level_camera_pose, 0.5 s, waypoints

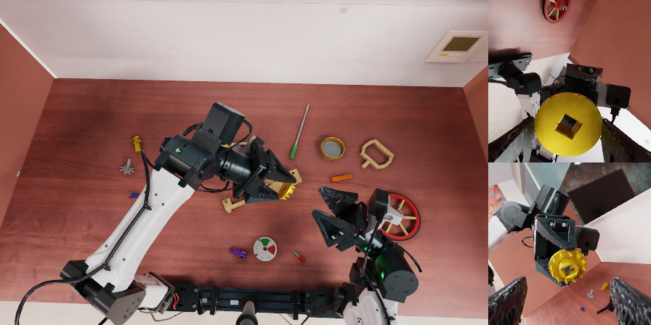R 154 584 150, -78 -31 54, 36 50 79, 69. L 74 578 183, 86 47 -20, 51 -76 40, 51. Camera 934, -1 93 38, 100 1 0
R539646288422469554536550579069 L519645296586547480551424540051

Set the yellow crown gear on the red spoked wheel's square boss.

R533644287415472544525551582068 L519639295588542478548420537010
